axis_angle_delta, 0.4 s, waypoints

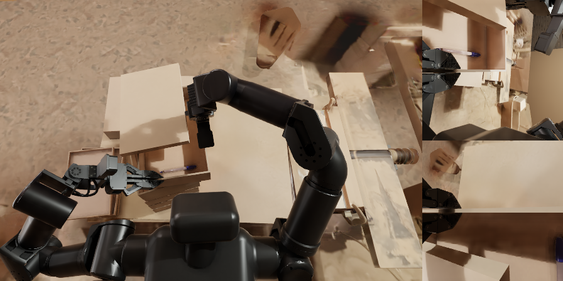R 468 25 498, 33 6 -94, -18 98 0, 6. L 221 151 515, 14 -81 -57, -99 -17 0, 6. Camera 1 -33 1341, 40 2 -91, 2 -100 -1

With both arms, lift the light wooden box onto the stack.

right position: 0.3 2.7 0.2; rotation: 0.20 -0.05 0.98 2.2; gripper: 0.0
left position: -0.3 1.5 -0.1; rotation: -0.07 -0.09 0.99 2.8; gripper: 0.0
